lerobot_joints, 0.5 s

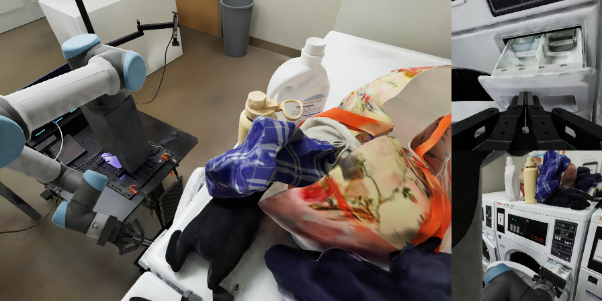R joints -262 -12 120 -175 -33 -97, 380 -283 60, 80 33 -50, 19 -93 -30, 1. Camera 788 -429 954, -33 56 -76, 86 51 0
{"j1.pos": -262.5, "j2.pos": -12.4, "j3.pos": 120.4, "j4.pos": -174.6, "j5.pos": -33.3, "j6.pos": -97.3, "grip.pos": 2}

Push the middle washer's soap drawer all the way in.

{"j1.pos": -258.3, "j2.pos": -11.4, "j3.pos": 117.8, "j4.pos": -178.9, "j5.pos": -31.9, "j6.pos": -90.3, "grip.pos": 0}
